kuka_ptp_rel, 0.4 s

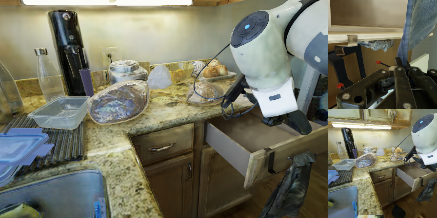R joints -13 4 56 -136 -32 102 -113, 340 150 78, -4 -68 -73, -8 -73 68, 5. Camera 154 696 334, 76 -49 -42, -56 -83 -4

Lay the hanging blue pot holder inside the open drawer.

PTP_REL {A1 0.74, A2 6.04, A3 -4.65, A4 1.80, A5 -6.62, A6 -0.24, A7 -5.34}
GRIP(0.0)
